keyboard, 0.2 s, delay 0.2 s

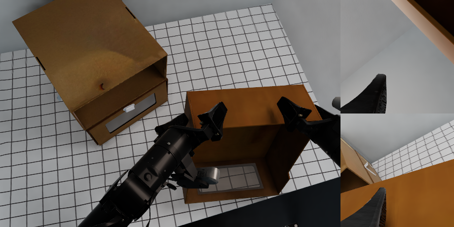R 276 592 258, -33 43 84, 85 53 7, 100. L 61 564 227, 56 33 76, -61 78 12, 100. Camera 968, 0 92 38, 100 0 0

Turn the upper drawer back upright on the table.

R> d1 f3 w11 k2 L> a1 f2 w10 k2 q1 l1 x1
